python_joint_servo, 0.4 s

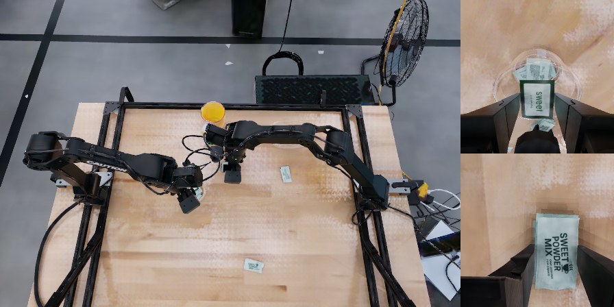R joints -15 134 105 -51 -3 -15, 121 8 24, -1 17 -99, 100 -1 -1, 31. L joints 0 91 54 -39 -9 -32, 18 145 70, 15 -26 -95, 85 53 -1, 37. Camera -291 -1 1050, 41 1 -91, 2 -100 0
right.servo_j([-0.259, 2.335, 1.827, -0.899, -0.059, -0.256])
right.gripper.move(0.031)
left.servo_j([-0.004, 1.583, 0.942, -0.677, -0.159, -0.554])
left.gripper.move(0.037)

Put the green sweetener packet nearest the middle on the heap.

right.servo_j([-0.258, 2.335, 1.830, -0.900, -0.059, -0.256])
right.gripper.move(0.027)
left.servo_j([0.008, 1.634, 0.884, -0.562, -0.164, -0.565])
left.gripper.move(0.031)
